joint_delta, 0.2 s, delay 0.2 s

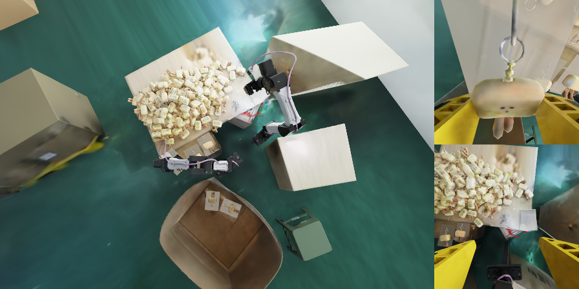R joints -12 77 97 -82 -7 -10, 279 -221 444, 47 1 -88, -1 -100 -2, 94. L joints 48 116 76 -48 0 37, 245 456 148, 2 3 -100, 19 -98 -2, 67. Camera 56 230 1439, 8 -7 -99, -64 -77 0

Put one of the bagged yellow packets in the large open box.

L617401566306503331489
